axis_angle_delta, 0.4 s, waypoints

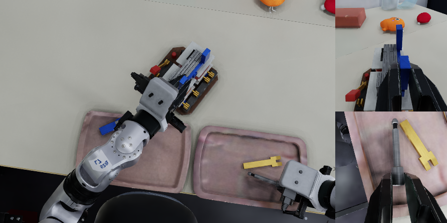R 191 -226 38, 14 54 -83, 96 -27 -1, 14. L 346 -12 117, 84 -49 -24, -50 -86 1, 9. Camera 84 -18 916, 24 3 -97, 14 -99 0

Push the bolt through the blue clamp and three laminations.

right position: 12.8 3.1 2.4; rotation: 0.30 0.86 -0.41 9.3; gripper: 0.0
left position: 0.0 0.0 0.0; rotation: 0.14 -0.99 -0.08 0.1; gripper: 0.0
